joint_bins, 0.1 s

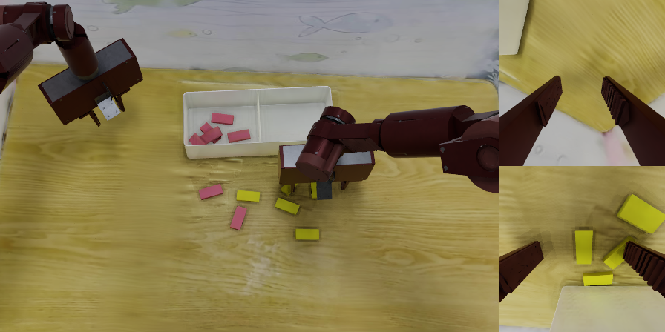R joints 26 106 -55 -87 -42 -39 60, 450 -134 27, 0 -1 -100, -9 100 -1, 92. L joints 150 -94 -85 -74 -8 -47 -32, 552 272 112, 0 1 -100, -59 80 0, 45. Camera 67 -14 1143, 35 1 -94, 3 -100 0

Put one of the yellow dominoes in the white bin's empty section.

128 128 129 128 127 127 129 255 128 128 128 128 128 128 128 124
